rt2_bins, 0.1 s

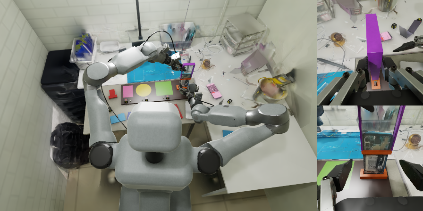R 564 -186 149, 92 14 -37, 15 -99 1, 87. L 626 -163 224, 12 -77 -63, -99 -15 -1, 18. Camera -187 -14 1140, 50 1 -87, 4 -100 1

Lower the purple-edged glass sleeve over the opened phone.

0 128 128 128 128 128 128 32 128 129 116 128 128 128 255
